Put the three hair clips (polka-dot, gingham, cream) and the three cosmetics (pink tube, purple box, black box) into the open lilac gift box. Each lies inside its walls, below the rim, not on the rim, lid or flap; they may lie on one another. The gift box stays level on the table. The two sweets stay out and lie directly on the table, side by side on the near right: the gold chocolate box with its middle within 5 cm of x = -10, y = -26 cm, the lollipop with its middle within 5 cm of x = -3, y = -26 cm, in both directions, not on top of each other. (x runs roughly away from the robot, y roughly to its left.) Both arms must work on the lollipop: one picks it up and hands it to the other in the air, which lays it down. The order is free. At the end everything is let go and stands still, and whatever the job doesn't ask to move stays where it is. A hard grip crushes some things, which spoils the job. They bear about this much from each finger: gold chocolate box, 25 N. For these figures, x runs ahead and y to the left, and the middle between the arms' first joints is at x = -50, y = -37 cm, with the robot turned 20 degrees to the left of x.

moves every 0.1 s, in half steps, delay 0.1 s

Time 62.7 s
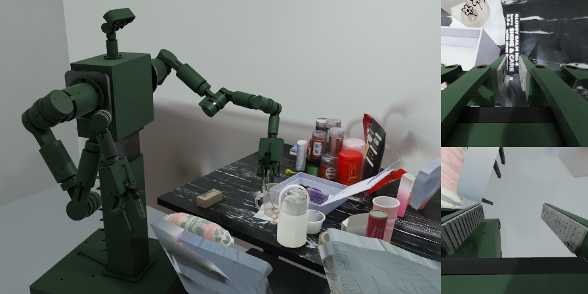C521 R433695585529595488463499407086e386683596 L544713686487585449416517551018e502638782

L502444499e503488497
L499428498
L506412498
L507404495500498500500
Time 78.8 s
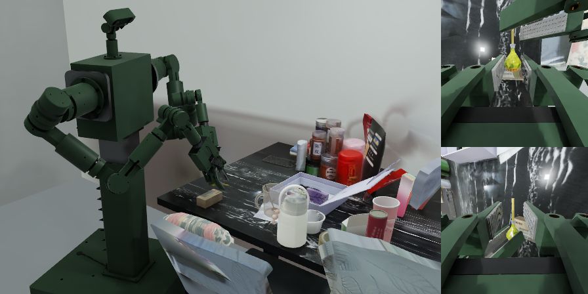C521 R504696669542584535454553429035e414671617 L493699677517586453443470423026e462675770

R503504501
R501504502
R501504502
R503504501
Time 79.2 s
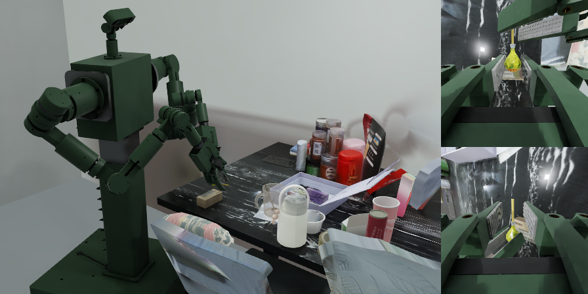C521 R504697670542584535454553429035e414671617 L493699677517586453443470423026e462675770

R503504501
hold
R500500500500500500470
R500500500500500500470
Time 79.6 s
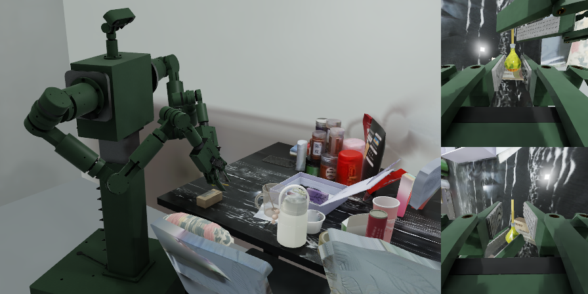C521 R504698670542584535454553429025e414671617 L493699677517586453443470423026e462675770

R500500500500500500480
hold
R501500502
R501500502
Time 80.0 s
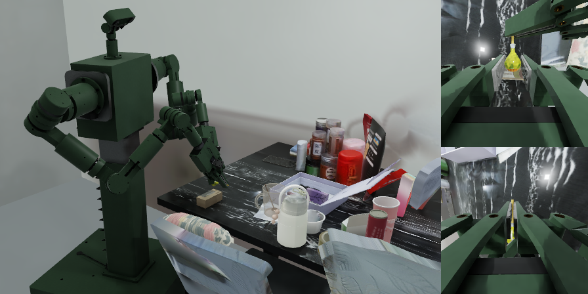C521 R504698670542584535454553429003e414671617 L493699677517586453443470423026e462675770

R500498500
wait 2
L500500500500500500518
L500498500500500500518
L500498500500500500515
hold
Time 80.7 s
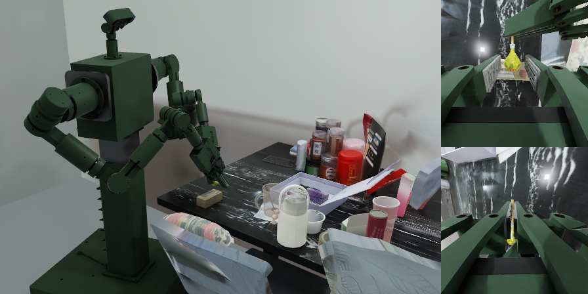C521 R504698670542584535454553429003e414671617 L493698677517586453443470423042e462674770

L496486508
L494470517
L489456528
L484446538e494492485
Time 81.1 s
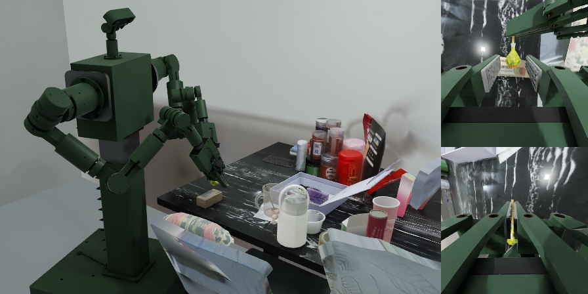C521 R504698670542584535454553429003e414671617 L492693681517587453443470423042e462674768

L476442549e493494488
L471444560
L472446562
L471446560
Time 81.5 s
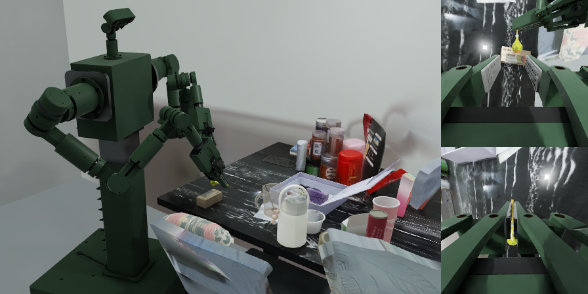C521 R504698670542584535454553429003e414671617 L486681694517587453443470423042e462672766

L484470532
L497492503
hold
hold
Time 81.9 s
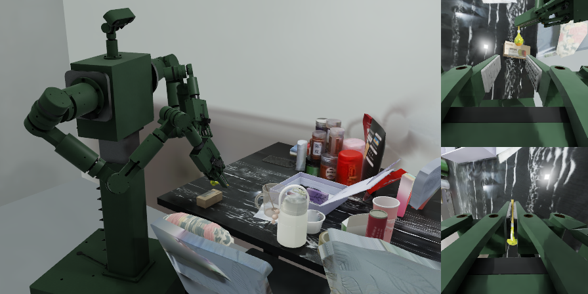C521 R504698670542584535454553429003e415669616 L484677698517587453443470424042e462671764

hold
R503504497491486499500
R506506493483472500500
R509506490479470501500
R509506490479472501500
R510504492481472501500
